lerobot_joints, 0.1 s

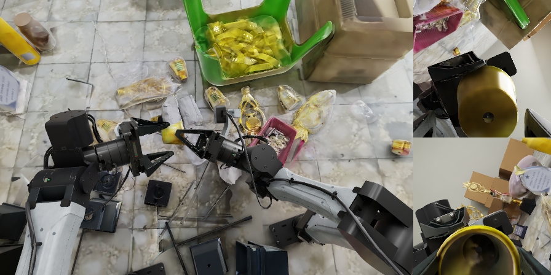R joints 33 88 31 71 -20 78, 320 6 268, 58 78 23, 36 0 -93, 57. L joints -12 86 73 -35 64 -89, 313 46 276, 9 -94 -33, 71 -17 68, 71. Camera 148 1 765, 28 -9 -96, -30 -95 0
{"right_j1.pos": 32.9, "right_j2.pos": 88.0, "right_j3.pos": 30.7, "right_j4.pos": 71.3, "right_j5.pos": -20.0, "right_j6.pos": 78.1, "right_grip.pos": 58, "left_j1.pos": -12.4, "left_j2.pos": 86.2, "left_j3.pos": 73.3, "left_j4.pos": -35.4, "left_j5.pos": 63.6, "left_j6.pos": -88.6, "left_grip.pos": 72}

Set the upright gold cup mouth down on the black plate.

{"right_j1.pos": 32.9, "right_j2.pos": 88.0, "right_j3.pos": 30.7, "right_j4.pos": 71.3, "right_j5.pos": -20.0, "right_j6.pos": 78.1, "right_grip.pos": 17, "left_j1.pos": -14.6, "left_j2.pos": 86.5, "left_j3.pos": 72.7, "left_j4.pos": -29.9, "left_j5.pos": 59.2, "left_j6.pos": -92.6, "left_grip.pos": 71}
